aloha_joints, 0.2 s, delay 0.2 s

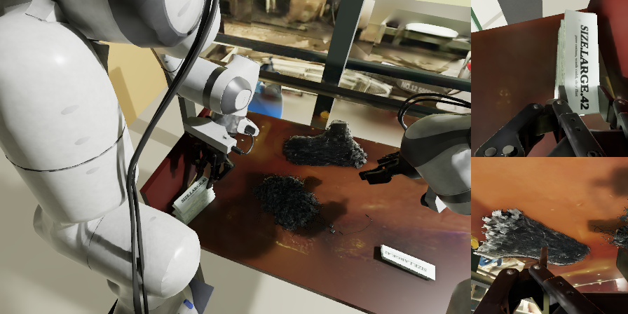R joints 89 -30 -87 -159 16 178 -76, 465 -133 131, 32 49 -81, -84 54 0, 72. L joints -2 5 1 -147 9 120 5, 304 282 75, -51 16 -85, 25 97 3, 35. Camera -119 12 731, 61 25 -75, 37 -93 -1
[-0.030, 0.080, 0.020, -2.558, 0.158, 2.094, 0.090, 0.40, 1.555, -0.521, -1.522, -2.770, 0.271, 3.105, -1.334, 0.82]

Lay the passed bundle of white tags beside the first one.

[-0.030, 0.077, 0.020, -2.557, 0.154, 2.089, 0.094, 0.00, 1.711, -0.455, -1.596, -2.732, 0.329, 3.150, -1.257, 0.82]
